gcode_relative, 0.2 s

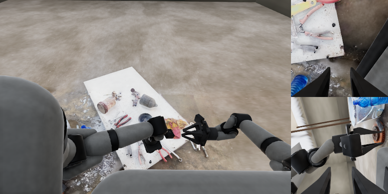R 404 -121 371, 1 100 1, -16 1 -99, 29. L 381 30 261, -1 1 -100, -94 -35 1, 29. Base. Camera 64 58 937, 71 0 -71, 1 -100 1

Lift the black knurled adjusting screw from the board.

T1 G91 G1 X-3.0 Y-2.6 Z-17.5 A-1.0 B0.1 C0.6 S29.6
T2 G91 G1 X2.2 Y2.5 Z-12.9 A0.5 B-0.6 C-0.1 S29.5
